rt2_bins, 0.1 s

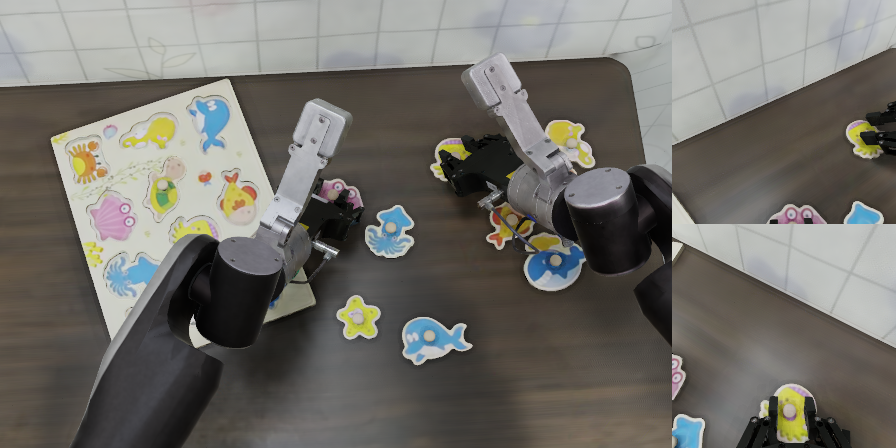R 559 -152 31, 61 35 -71, 49 -87 0, 25. L 521 2 30, 61 -36 -71, -51 -86 0, 24. Camera 163 23 978, 32 -3 -95, -8 -100 0

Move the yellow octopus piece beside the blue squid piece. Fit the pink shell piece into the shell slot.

0 128 128 126 128 128 128 164 129 127 126 128 128 128 165
